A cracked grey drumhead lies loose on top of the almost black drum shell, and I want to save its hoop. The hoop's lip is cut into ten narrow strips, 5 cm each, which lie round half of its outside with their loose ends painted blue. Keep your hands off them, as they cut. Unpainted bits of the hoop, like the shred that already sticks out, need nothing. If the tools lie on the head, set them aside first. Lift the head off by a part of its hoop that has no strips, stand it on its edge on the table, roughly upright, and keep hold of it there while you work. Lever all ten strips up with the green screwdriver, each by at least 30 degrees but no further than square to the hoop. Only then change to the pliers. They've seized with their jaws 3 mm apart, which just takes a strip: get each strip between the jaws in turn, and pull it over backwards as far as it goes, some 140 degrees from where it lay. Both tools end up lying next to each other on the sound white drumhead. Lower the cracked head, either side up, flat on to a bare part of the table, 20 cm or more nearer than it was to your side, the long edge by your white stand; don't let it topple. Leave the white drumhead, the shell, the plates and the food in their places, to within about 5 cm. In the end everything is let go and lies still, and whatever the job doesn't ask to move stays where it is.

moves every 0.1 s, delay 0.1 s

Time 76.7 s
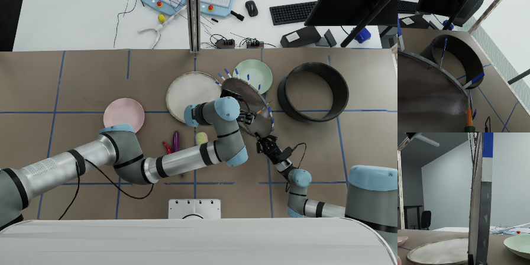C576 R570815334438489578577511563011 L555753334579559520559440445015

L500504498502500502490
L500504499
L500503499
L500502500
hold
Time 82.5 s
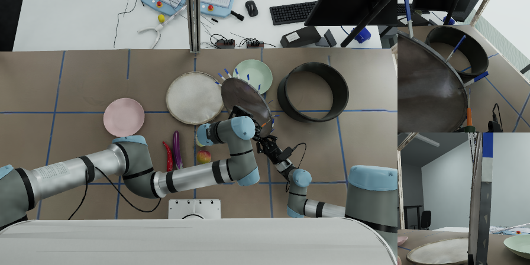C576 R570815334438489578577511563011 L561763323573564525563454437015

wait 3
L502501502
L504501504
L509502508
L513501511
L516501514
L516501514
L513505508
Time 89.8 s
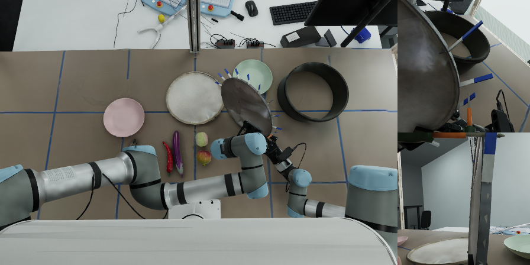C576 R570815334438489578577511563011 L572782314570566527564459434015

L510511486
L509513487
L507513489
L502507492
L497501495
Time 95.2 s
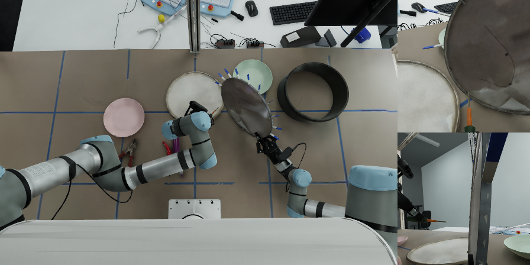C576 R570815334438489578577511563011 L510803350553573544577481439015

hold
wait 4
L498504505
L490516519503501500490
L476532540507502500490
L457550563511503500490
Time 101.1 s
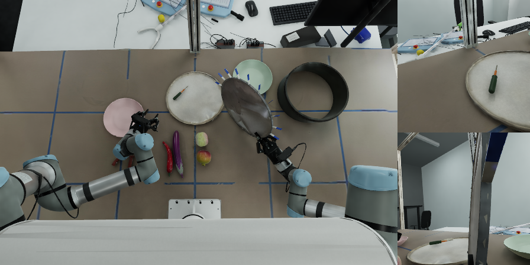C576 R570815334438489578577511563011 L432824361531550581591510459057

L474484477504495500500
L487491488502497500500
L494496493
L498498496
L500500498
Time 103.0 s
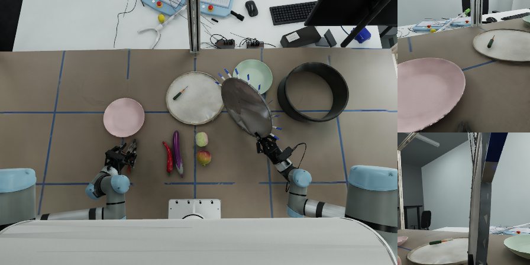C576 R570815334438489578577511563011 L406827314531558576592503460057

L475492461495502499500
L486494480
L493496491
L497498496
L498499499
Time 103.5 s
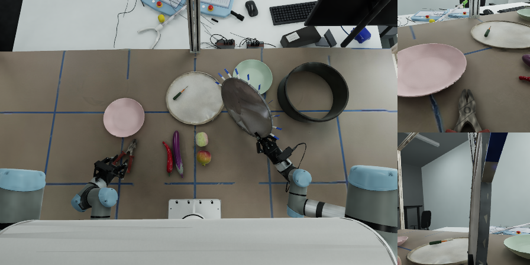C576 R570815334438489578577511563011 L398825301533561572591500458057

hold
hold
hold
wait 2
L506510511
L519530537
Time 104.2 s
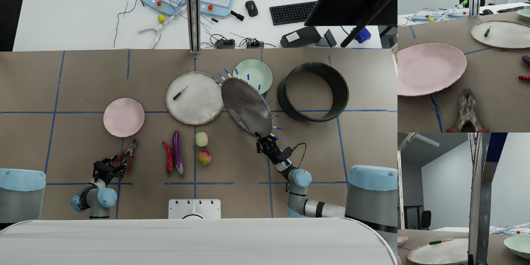C576 R570815334438489578577511563011 L397825300533561572591500458057

L531546565
L535548575
L528537562
L519523543
L511512525
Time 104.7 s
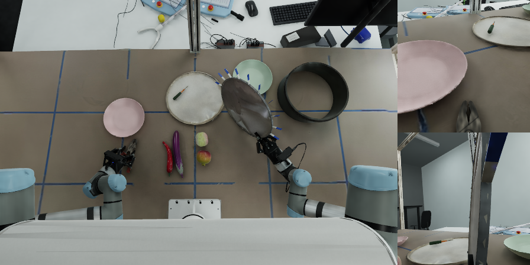C576 R570815334438489578577511563011 L404835314533561572591500458057

L505505513
L503502506
L501501502
hold
hold
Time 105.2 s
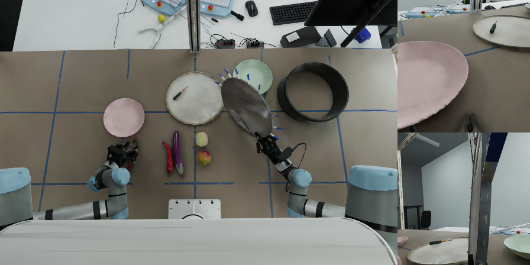C576 R570815334438489578577511563011 L407838321533561572591500458057

L499499498
L499499498
L499499498
L499499498
hold
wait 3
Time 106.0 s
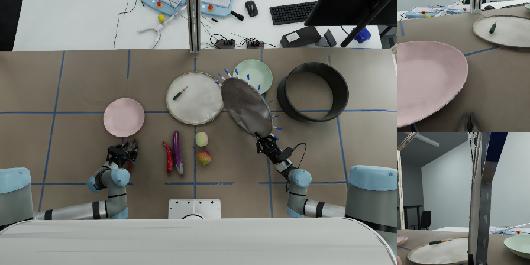C576 R570815334438489578577511563011 L407838321533561572591500458057

hold
L501501501500501500460
L501501501500501500460
L501501501500501500460
hold
L499494500500500500460
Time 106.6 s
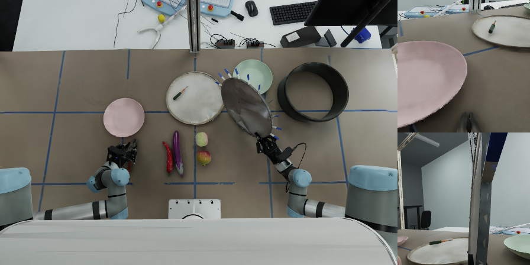C576 R570815334438489578577511563011 L407838321533561571591500458038

L499488500500500500466
L499482500500499500466
L500478500500499500465
L500476500
L500476500
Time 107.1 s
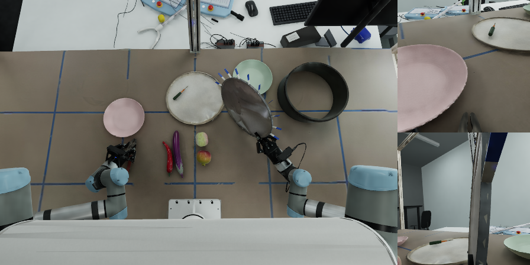C576 R570815334438489578577511563011 L407834321533562571591500458035

L500481500
L500487500
L500492500
L500495499
L500497499
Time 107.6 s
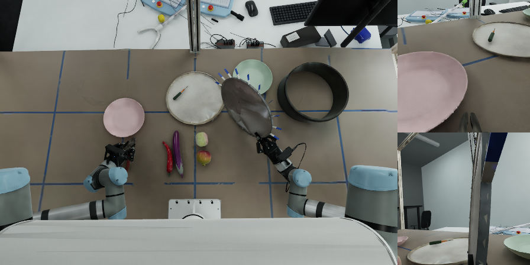C576 R570815334438489578577511563011 L407830321533562572591500458035

hold
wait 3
L500502500
hold
hold
hold
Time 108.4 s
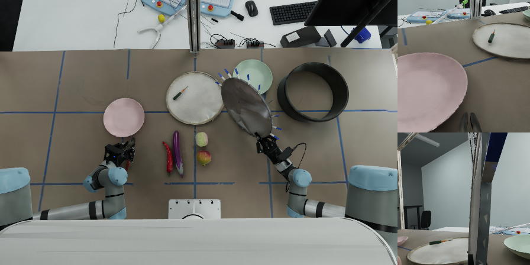C576 R570815334438489578577511563011 L407829321533561572591500458035

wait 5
L505499503502501501490
L518498512504504503490
L537497524508509505490
L558493539513513508490
L578488552517517510490
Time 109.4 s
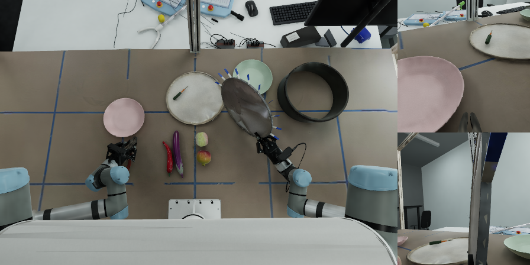C576 R570815334438489578577511563011 L411829323534560572589503455035

L591481563521519513490
L598474568523520514490
L596468568523519514490
L586467562521516513490
L566471549516512510490
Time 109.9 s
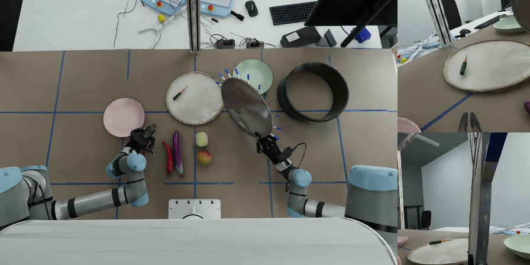C576 R570815334438489578577511563011 L436823341541549576578525442035

L544479533511508507490
L526487519506504504490
L513493510503502502490
L506497505
L503499502
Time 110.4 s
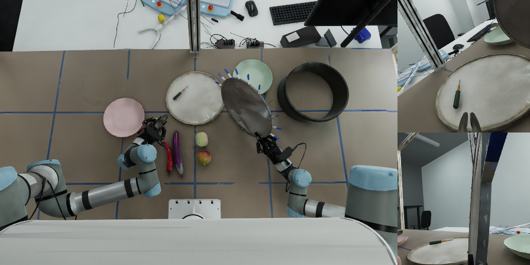C576 R570815334438489578577511563011 L450818351544544578571536439035

hold
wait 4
L503500502501501501490
L514502510503503504490
L531504521507506508490
L551505534511509513490
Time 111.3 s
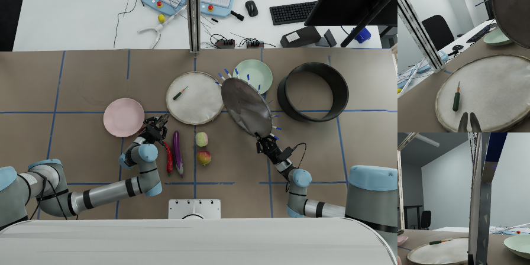C576 R570815334438489578577511563011 L451818352545543578569538439035

L570503547515512517490
L586499558519514521490
L597492566521515524490
L602483570523516526490
L603475570523516527490
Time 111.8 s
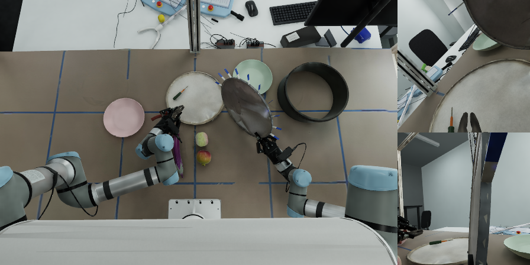C576 R570815334438489578577511563011 L469819364547540579555557439035

L597468566523515526490
L588465559521514524490
L573466549518511520490
L554472537514509515490
L535480524509505510490
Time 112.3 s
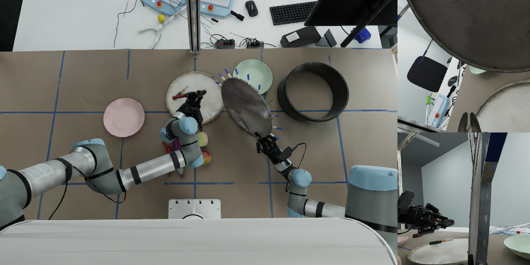C576 R570815334438489578577511563011 L500810385549534580526582449035

L520488514505503506490
L510493507503502503490
L505496503
L503498502
L502499501
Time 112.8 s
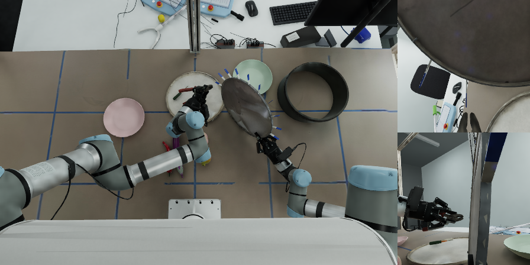C576 R570815334438489578577511563011 L506807390550532580518587454035

hold
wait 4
L502501502
L508502507501501498490
L511502510502501498490
L510502509502501498490
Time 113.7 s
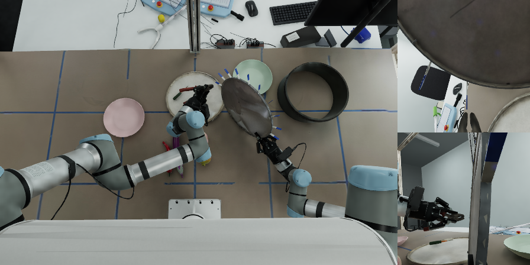C576 R570815334438489578577511563011 L508806391551532580518587454035

L507501506
L504500504
L502500502
hold
hold
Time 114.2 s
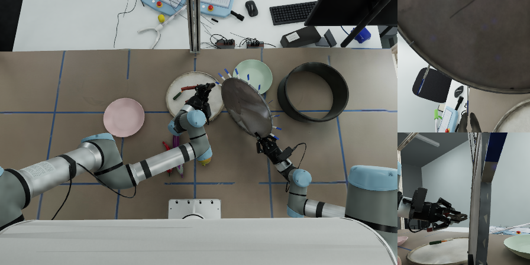C576 R570815334438489578577511563011 L510807392552530580519587455035

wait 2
L501500501
L502500502
L504501503
L505501504
L507502506
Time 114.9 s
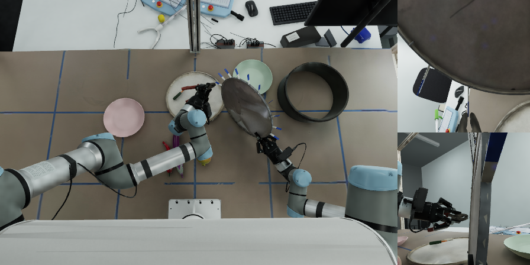C576 R570815334438489578577511563011 L510807393552530580519588456035

L509502507
L511502508
L512502509
L509501508501500501490
L505499506503501503490
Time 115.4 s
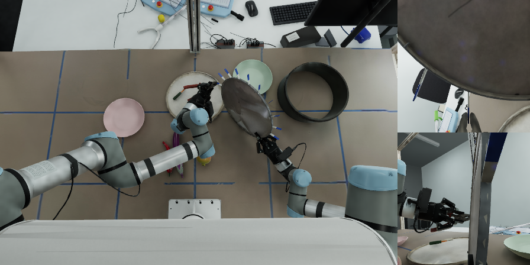C576 R570815334438489578577511563011 L513807395552530580519588456035

L502495505509502508490
L500492505515503512490
L499489505519504516490
L499488504522504518490
L499489502523505519490
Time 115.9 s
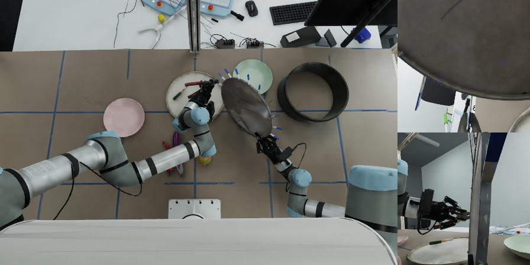C576 R570815334438489578577511563011 L514806397551526582512592463035

L499489501524505520490
L500489500525505520490
L500488500525505521490
L501488499525505521490
L502488499525505521490
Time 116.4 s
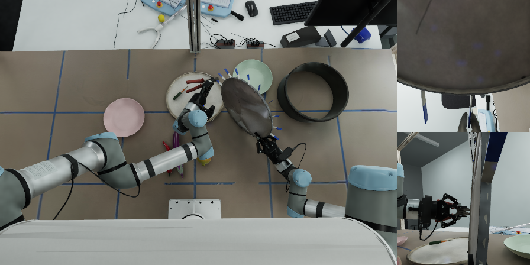C576 R570815334438489578577511563011 L514801399551515585489599490035

L502488498524505520490
L503489497524505520490
L504488496524505520490
L505488495525505520490
L506488493525505520490
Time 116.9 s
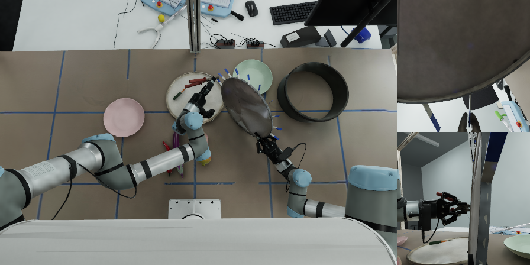C576 R570815334438489578577511563011 L515797399554504584468593516035

L507488492525505520490
L507488491525505520490
L508489490525505521490
L504494493517504515490
L500499496510502509490
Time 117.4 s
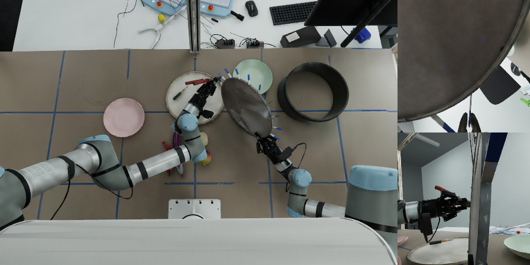C576 R570815334438489578577511563011 L517793397558494581451577541035

L493500495505501504490
L488499493
L484497492
L483497490
L483497490
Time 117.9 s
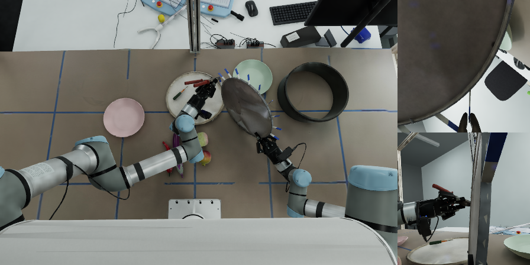C576 R570815334438489578577511563011 L515791395560492580447571546035

L487498492
L490497494494499496490
L493497496488498491490
L495496497483497487490
L496496497479496484490
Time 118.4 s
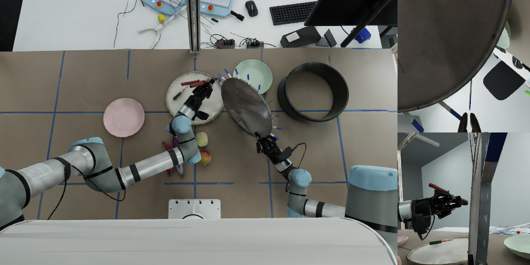C576 R570815334438489578577511563011 L512790394559493581449574543035

L498495497477496482490
L500493497477496481490
L500493497476495480490
L499493497476495480490
L499493498476495480490
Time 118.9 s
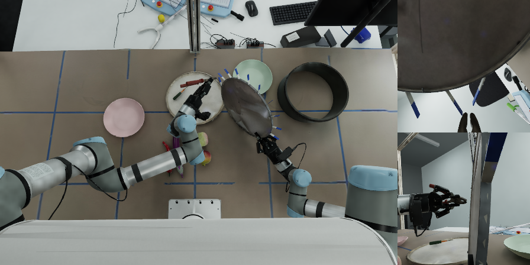C576 R570815334438489578577511563011 L510789394555501584461589525035

L499493498476495480490
L499493498476495480490
L499492499477495480490
L500494499482497485490
L502496500488498490490
